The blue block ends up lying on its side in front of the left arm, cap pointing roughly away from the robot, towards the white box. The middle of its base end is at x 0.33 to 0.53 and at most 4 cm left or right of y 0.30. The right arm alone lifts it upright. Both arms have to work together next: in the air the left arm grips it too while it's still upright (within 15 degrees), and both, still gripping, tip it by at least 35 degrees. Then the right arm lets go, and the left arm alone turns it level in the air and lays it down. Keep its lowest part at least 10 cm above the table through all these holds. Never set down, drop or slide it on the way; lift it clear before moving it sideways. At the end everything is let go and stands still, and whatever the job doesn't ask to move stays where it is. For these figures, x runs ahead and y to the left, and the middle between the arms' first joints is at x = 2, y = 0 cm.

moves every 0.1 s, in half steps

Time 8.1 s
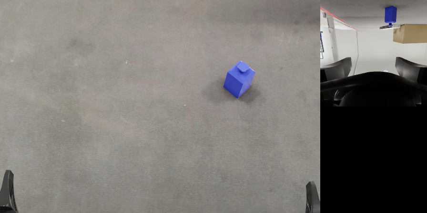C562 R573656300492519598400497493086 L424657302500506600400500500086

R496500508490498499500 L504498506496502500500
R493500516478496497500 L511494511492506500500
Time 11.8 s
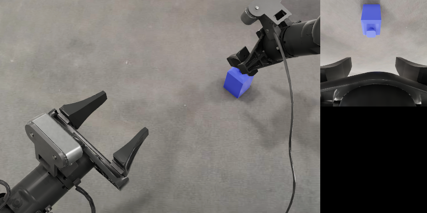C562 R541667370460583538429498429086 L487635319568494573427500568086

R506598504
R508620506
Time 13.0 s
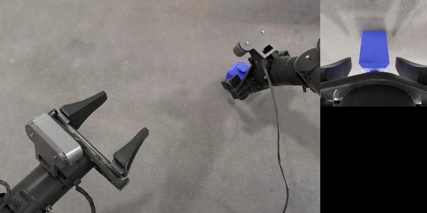C562 R542692372460583539428498431086 L487635319568494573427500568086

R499512490
R498510492
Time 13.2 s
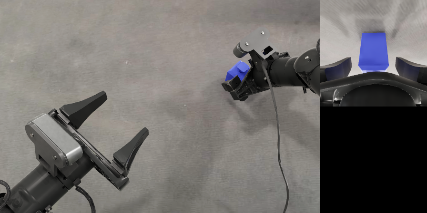C562 R542693372461584538428498431086 L487635319568494573427500568086

R498506494
R498504496
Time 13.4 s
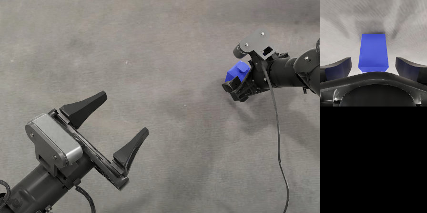C562 R542693371461584538428497431086 L487635319568494573427500568086

R496502496
R496502498
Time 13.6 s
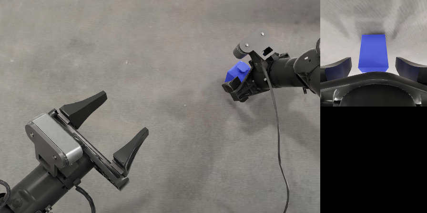C562 R542693371461584538428497431086 L487635319568494573427500568086

hold
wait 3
R500500498500498500460
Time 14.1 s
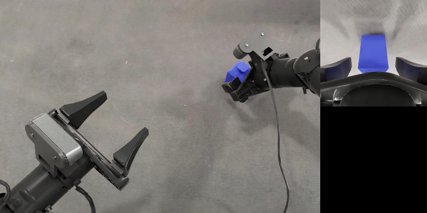C562 R542693371461584538428497431078 L487635319568494573427500568086

R500498498500498500460
R498498498500498500460
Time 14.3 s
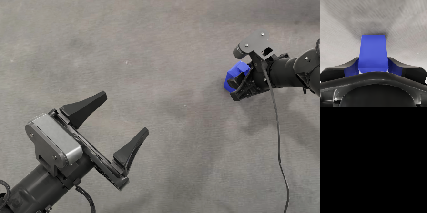C562 R542693371461584538428497431048 L487635319568494573427500568086

R498498500500500500460
R500498500500500500460
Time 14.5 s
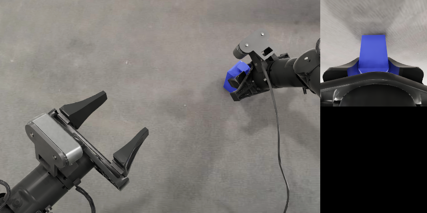C562 R542693371461584538428497431045 L487635319568494573427500568086

R500498500500500500460
R500498500500500500460
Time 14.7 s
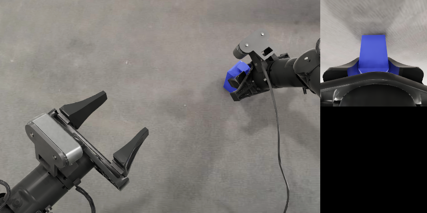C562 R542693371461584538428497431045 L487635319568494573427500568086

R500470500
R500440500
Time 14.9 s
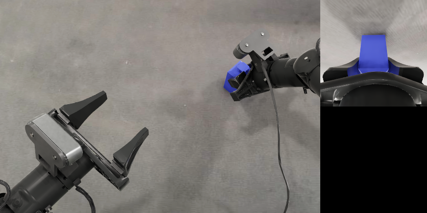C562 R543693371461584537428497431045 L487635319568494573427500568086

R500392498
R498346502
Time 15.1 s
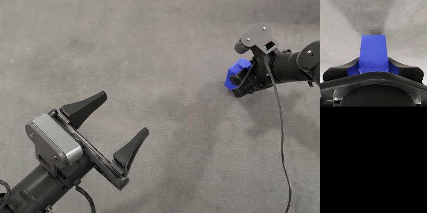C562 R542686370461585534429495430045 L487635319568494573427500568086

R490324493506502502490
R483322481506504502490
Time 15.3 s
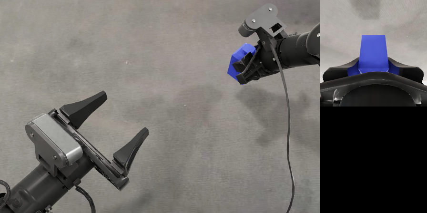C562 R541672369461585535429496430045 L487635319568494573427500568086

R468334462504506504490
R457342450504506504490
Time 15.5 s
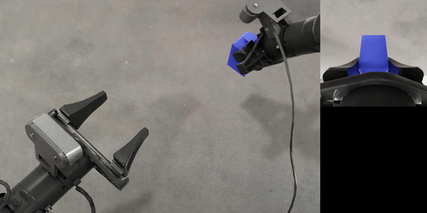C562 R540662366461585535429496430045 L487635319568494573427500568086

R442356435504506506490
R434368426504508506490
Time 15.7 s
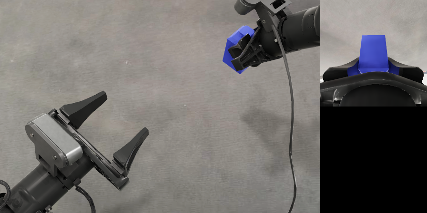C562 R534648358461586534428495431045 L487635319568494573427500568086

R423388414504508506490 L528492502502506496500
R415404409504508506490 L558486507506512492500
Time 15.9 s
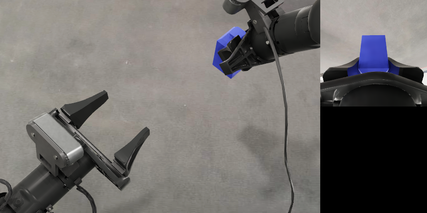C562 R527640350461586533427494431045 L489634319569493572428500569086

R417430415506508506490 L577482512507514490500
R422448422508508506490 L579480514509512487500
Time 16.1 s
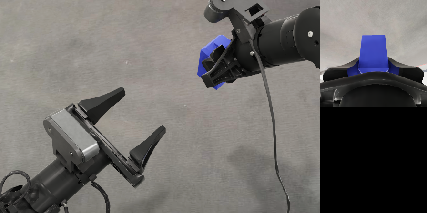C562 R519634340461586534427493432045 L495633320572490568431500573086

R439470445508506506490 L563482514507508490500
R454484465506506504490 L547484513506504492500
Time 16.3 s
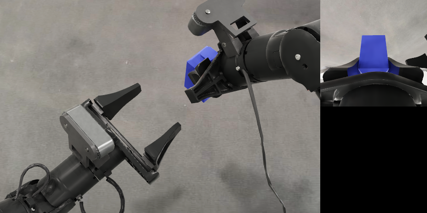C562 R514632334461586534427493432045 L501632321574487566433501574086

R474492493506506504490 L525488511504502496500
R487494513508506504490 L510492505
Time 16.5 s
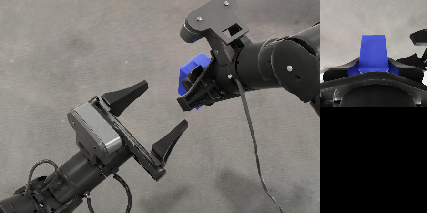C562 R512632331461586533426493433045 L503632321574486566434501575086

R495494520508504504490 L504494502
R497494524510504503490 L502494502
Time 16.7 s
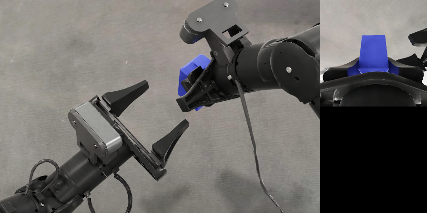C562 R512632331461586533426492433045 L503632322574485566434501575086

R495492524510502503490 L502494502
R495492524510502503490 L502492502
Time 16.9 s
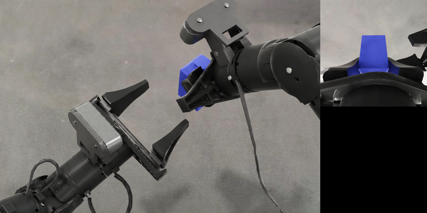C562 R512632331461586534426492433045 L503632322574485566434501575086

R495490524510502503490 L502494500
R497494520508502502490
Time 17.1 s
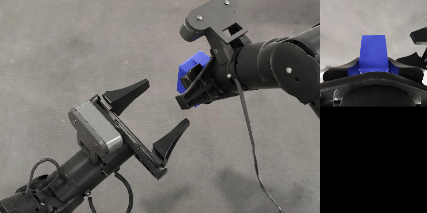C562 R512631332460585536426493434045 L503631322574485565434501575086

R499498514
R498500508
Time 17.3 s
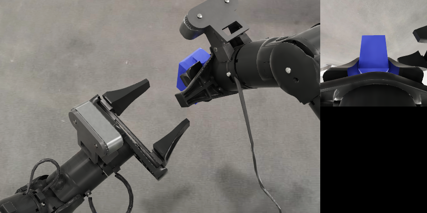C562 R512631333460584537425494434045 L503631322574485565434501575086

R498500504
hold
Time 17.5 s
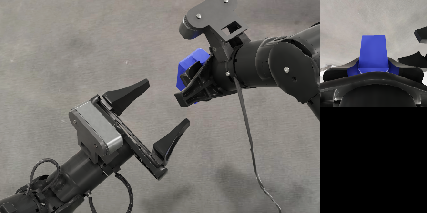C562 R512632334461584537425494434045 L503631322574485566434501575086

hold
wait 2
L515498517502500496500
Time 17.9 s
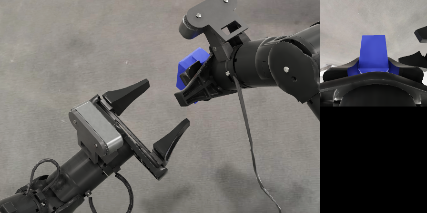C562 R512631334461584537425494434045 L504631322574485566434501575086

L530496532506500494500
L545494546508500492500
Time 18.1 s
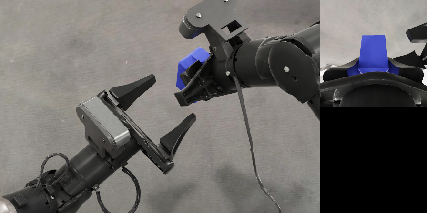C562 R512631334461584537425494434045 L506631324574483565434501575086

L549494551507498490500
L545492546507498490500
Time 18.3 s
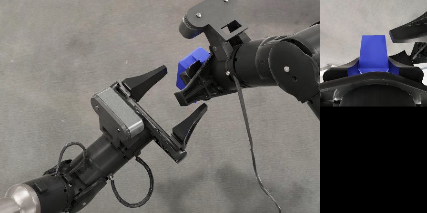C562 R512631334461584537425494434045 L511631330573480565434501575086

L538490540508498492500
L528490526508500494500
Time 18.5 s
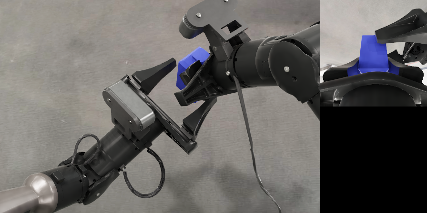C562 R512631334461584537425494434045 L515632333572477565433501574086

L521488519506500494500
L511488509504500496500
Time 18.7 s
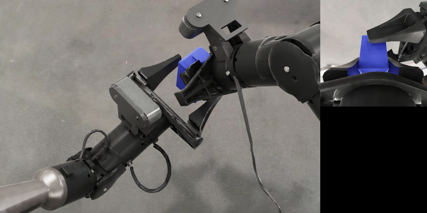C562 R512631334461584537425494434045 L517632335572476565433501574086

L502486502
L498486498504500498460
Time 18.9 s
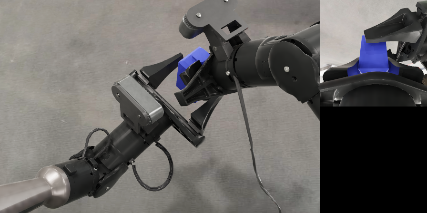C562 R512631334461584537425494434045 L517632335572476565433501574079

L498488496502500498460
L498488496502500498460
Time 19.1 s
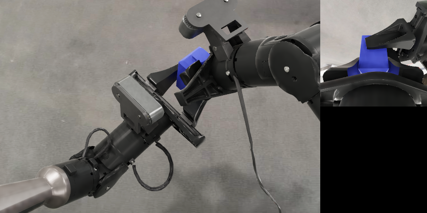C562 R512631334461584537425494434045 L517632335572476565433501574049

L496486496502500498460
L496488498502500498460
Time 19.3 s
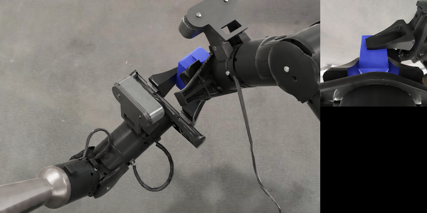C562 R512631334461584537425494434045 L517632335572476565433501575045

L496488498502500498460
L496488498502500498460
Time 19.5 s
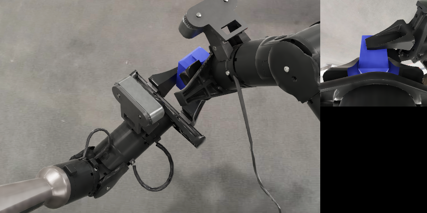C562 R512631334460584537425494434045 L517632335572476565433501574045

R502506500494500508490 L498494496496500506490
R502512500489498517490 L498500496493500514490
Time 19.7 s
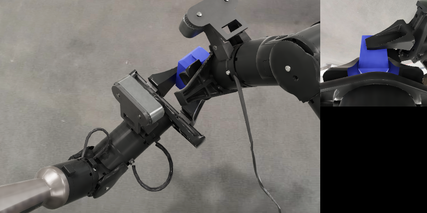C562 R511631334459584536426492434045 L517632335572478565433501574045

R504520502482498529490 L500510498483500527490
R506526502478498537490 L502518498480500535490
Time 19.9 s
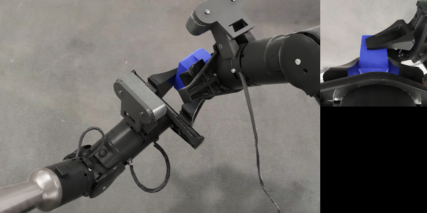C562 R511632333452582532427482434045 L517634335574488567433499574045

R506528502476498543490 L502520498478502541490
R506530502475498546490 L502520498476502543490
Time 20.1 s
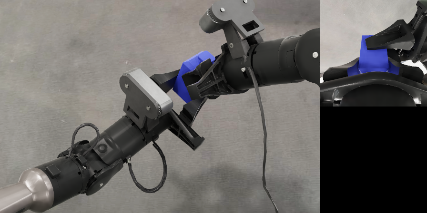C562 R511634333445579527429473435045 L517636334574498567433497574045

R504530500475498548490 L502520498476502543490
R504530500475496548490 L500520496476500543490
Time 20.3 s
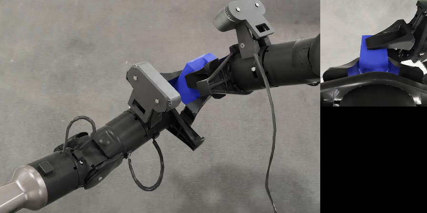C562 R511636333433571522434456439045 L517639334574515566434493575045

R502532498475496548490 L498522496476500543490
R500534498473496548490 L498524496474500544490
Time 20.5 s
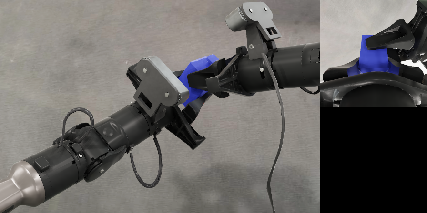C562 R511636333426565519439448440045 L516640334572525565435489575045

R500536496472498542490 L496524496474502540490
R500534494474500540490 L496522498476504533490
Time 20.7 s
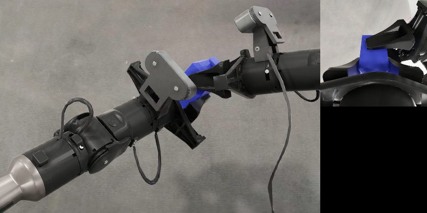C562 R511638333419556516446437444045 L515642334568537563437486576045

R500532496478500529490 L500520498479504525490
R500528496481500523490 L502518498483504519490
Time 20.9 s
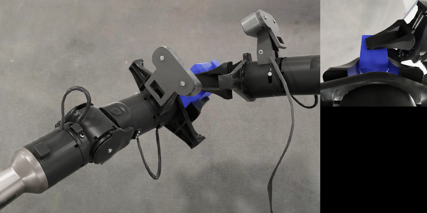C562 R511639333414550514451429449045 L515644333565548559440485578045

R498522494487498517490 L500510500491502511490
R498518494491496511490 L500506498494500506490
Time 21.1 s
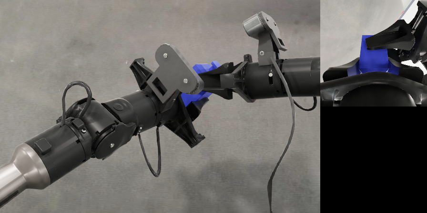C562 R511640333413548514452427451045 L515644333564550558440485579045

R506512498494498508540 L500504498
R514508501496500506540
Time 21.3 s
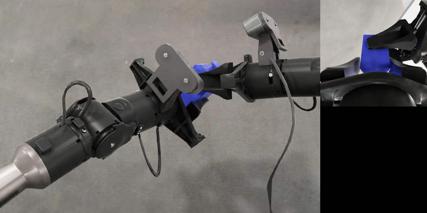C562 R512641335414549515451428451061 L515644333564551558440486579045

R545500510500508502535 L482508503490494507490
R565484508502512502514 L464518506483490513490
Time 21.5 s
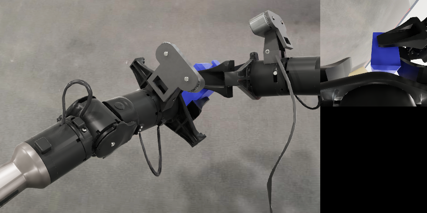C562 R515641337416550519448430451085 L514644333563552557440487579045

R578484490510512491500 L429530512471480524490
R587490477517512479500 L393536522462470530490
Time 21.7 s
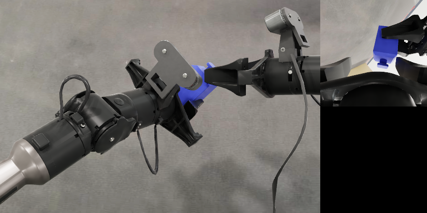C562 R523639338419553526442436450086 L510646333557560555437489577045

R578506460520508469500 L367536530456462533490
R553512439518498467500 L365536528454462533490
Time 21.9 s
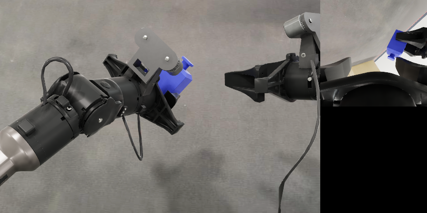C562 R531640336428560534432448448086 L499647336546570554430492571045

R538514432516492467500 L361538522452462529490
R536518434516490465500 L357546520450460529490
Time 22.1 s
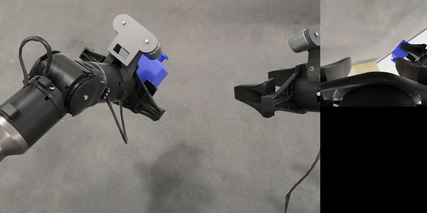C562 R535640333433565537428458445086 L491648338539576552425494566045

R539522438516492465500 L347554521447458527490
R541526440516492465500 L343556517447456523490
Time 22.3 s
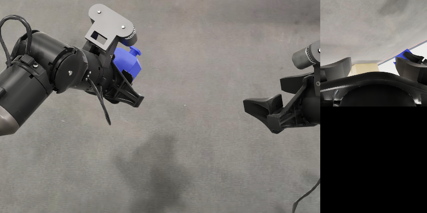C562 R540640328443571542424475440086 L476650341526586545417496555045

R537526448512494469500 L335558517457454516490
R534526456510494471500 L330560514465454510490
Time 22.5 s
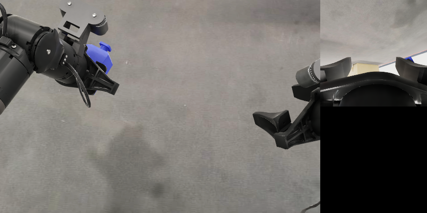C562 R544641324450573547423487438086 L463652345518589541410497544045

R526524466507496478500 L332568513468454508490
R521524473503496484500 L334580507466456506490
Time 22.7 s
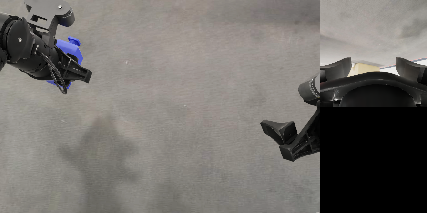C562 R548641321456575550422496437086 L449655348512591540405498531045

R509524483498498492500 L352608502464460504490
R499524490494498498500 L368632497466466502490
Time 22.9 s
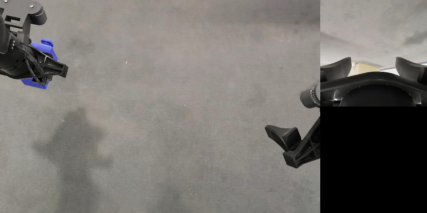C562 R549641320459575551423501437086 L437662350507593536402499520045

R496522494490498503500 L409652491472476502490
R492522494490498507500 L441662485478484501490
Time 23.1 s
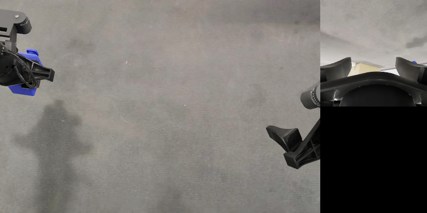C562 R550641320460575552422502437086 L429673351504594533401500513045

R490522495490498507500 L471650480482492499490
R490522495490498507500 L487632477484496499490
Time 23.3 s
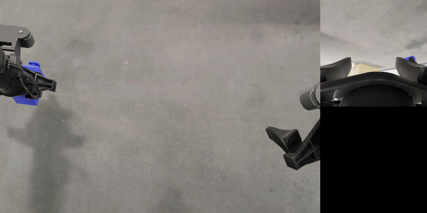C562 R549642320459576551423501437086 L427684352504595532401500512045

R492518496490498507500 L493604474486498499490
R494512498492498504500 L494582472486498501490
